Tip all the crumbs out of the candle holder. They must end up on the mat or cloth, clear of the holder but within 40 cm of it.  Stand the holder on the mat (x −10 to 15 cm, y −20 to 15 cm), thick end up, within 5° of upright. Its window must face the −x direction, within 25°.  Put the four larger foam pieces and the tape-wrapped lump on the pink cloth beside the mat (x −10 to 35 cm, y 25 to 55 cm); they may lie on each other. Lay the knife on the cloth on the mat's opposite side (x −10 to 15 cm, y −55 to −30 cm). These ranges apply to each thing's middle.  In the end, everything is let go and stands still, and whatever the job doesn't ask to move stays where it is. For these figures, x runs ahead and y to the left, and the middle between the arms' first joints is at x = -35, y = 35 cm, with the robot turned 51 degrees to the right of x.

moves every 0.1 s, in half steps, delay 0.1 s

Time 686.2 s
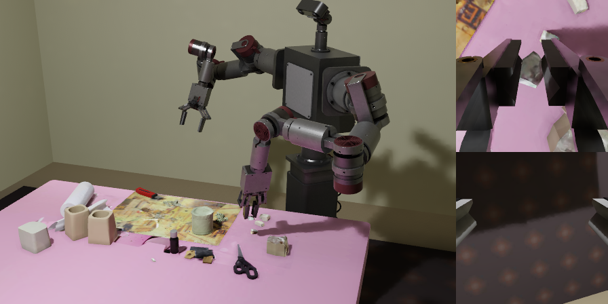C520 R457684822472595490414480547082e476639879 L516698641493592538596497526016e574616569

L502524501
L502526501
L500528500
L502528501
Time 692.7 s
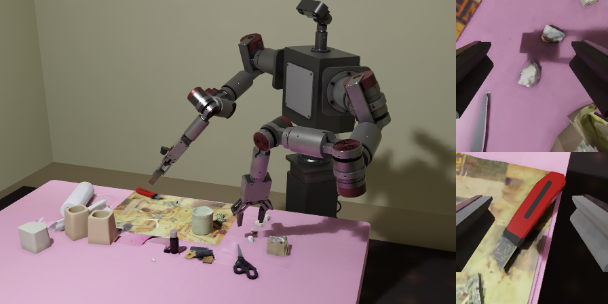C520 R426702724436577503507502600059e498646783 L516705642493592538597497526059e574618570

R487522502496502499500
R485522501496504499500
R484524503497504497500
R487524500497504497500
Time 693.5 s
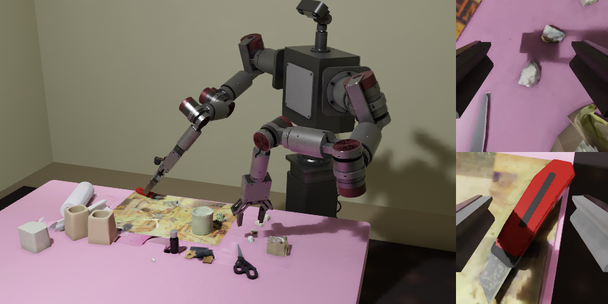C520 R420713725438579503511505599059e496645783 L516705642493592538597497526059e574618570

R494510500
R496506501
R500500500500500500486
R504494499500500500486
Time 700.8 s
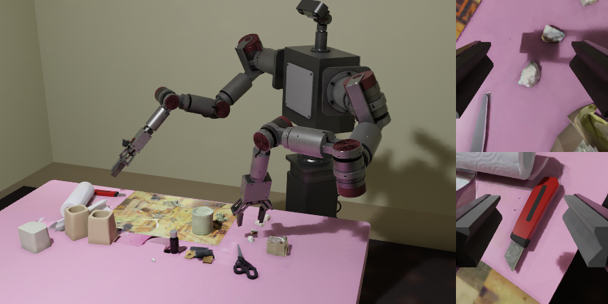C520 R388697729437573474476513596049e491650794 L516705642493592538597497526059e574618570

hold
hold
hold
hold
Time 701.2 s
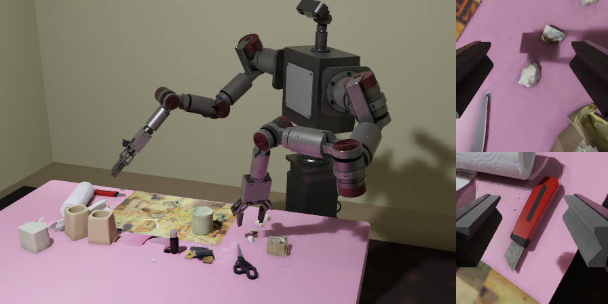C520 R388697729437573474476513596049e491650794 L516705642493592538597497526059e574618570

done
